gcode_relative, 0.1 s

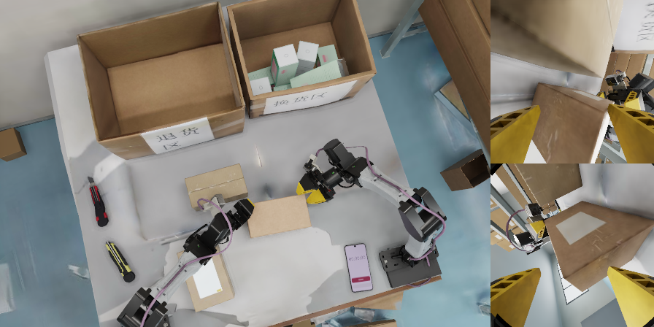R 285 -173 136, -29 91 -30, -30 -38 -87, 94. L 294 40 116, 38 -69 -62, 26 -56 79, 94. Camera 175 63 1568, 18 -5 -98, -27 -96 0

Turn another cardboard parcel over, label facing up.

T1 G91 G1 X0.0 Y0.0 Z0.0 A-0.1 B0.1 C-0.2 S94.4
